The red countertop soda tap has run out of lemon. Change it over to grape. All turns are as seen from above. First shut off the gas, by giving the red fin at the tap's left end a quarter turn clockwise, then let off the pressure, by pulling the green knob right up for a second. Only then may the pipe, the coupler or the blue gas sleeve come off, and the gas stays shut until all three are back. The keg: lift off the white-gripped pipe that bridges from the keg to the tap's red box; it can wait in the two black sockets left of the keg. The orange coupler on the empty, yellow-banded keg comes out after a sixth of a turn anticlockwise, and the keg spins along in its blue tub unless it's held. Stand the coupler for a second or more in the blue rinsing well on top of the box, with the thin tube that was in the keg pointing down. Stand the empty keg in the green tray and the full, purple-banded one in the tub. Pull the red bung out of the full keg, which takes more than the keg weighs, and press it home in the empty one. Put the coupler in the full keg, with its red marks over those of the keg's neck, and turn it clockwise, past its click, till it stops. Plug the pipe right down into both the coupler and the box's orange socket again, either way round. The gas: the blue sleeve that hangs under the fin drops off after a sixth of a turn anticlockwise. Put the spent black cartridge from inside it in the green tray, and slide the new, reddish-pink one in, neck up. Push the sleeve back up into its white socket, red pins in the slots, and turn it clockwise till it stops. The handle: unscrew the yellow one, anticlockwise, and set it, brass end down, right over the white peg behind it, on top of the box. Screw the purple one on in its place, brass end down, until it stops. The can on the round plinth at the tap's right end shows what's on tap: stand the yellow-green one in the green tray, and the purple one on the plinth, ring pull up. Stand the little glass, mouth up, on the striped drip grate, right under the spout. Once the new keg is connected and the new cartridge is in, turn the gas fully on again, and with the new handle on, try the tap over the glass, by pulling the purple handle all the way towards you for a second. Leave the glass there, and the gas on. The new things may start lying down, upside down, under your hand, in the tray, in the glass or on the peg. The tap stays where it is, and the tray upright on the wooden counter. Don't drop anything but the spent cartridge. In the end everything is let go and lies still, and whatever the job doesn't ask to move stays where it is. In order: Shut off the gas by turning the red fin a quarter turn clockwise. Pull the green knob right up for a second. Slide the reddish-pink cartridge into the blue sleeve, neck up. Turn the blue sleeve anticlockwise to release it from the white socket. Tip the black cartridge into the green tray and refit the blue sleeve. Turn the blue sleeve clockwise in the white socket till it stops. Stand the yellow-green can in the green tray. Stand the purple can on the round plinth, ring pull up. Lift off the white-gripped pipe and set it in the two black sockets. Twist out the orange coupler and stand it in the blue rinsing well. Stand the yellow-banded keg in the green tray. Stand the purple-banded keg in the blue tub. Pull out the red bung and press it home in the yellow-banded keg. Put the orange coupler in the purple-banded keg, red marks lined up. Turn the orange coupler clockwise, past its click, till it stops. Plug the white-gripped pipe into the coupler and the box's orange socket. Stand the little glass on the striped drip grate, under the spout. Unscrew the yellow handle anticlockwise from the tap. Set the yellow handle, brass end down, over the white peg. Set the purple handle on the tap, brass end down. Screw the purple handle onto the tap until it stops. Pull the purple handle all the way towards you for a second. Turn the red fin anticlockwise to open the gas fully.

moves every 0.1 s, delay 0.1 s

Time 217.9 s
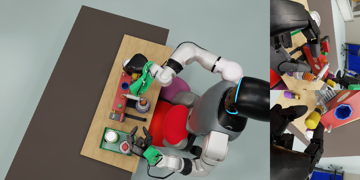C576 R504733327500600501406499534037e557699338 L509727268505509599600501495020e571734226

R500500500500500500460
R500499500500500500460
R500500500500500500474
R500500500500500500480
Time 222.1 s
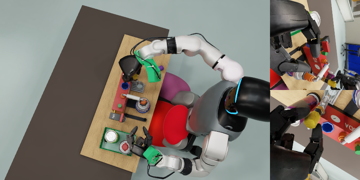C576 R503731327505600506428507431025e561694345 L509727268505509599600501495020e571734226

R499495499
R499495500
R499496500
R499496500
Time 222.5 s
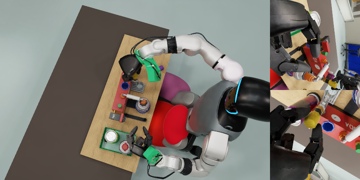C576 R503731327504600505428507431025e561693345 L509727268505509599600501495020e571734226

R499496500
R499497499
R499498499
hold
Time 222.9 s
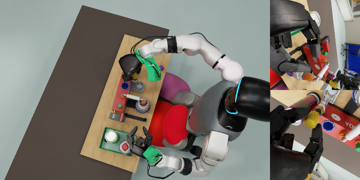C576 R503730327504600505428506431025e562692345 L509727268505509599600501495020e571734226

hold
R500490500
R500481500499501500490
R500477500498504500490
R500479499497507500490
R489484502497521500490
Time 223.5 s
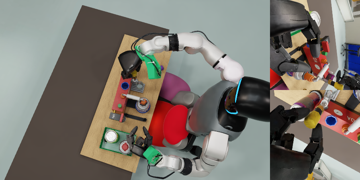C576 R503722328502600503424504435025e561690345 L509727268505509599600501495020e571734226

R477488505497534500490
R470497512497543500490
R470505518498546500490
R480515518499537500490
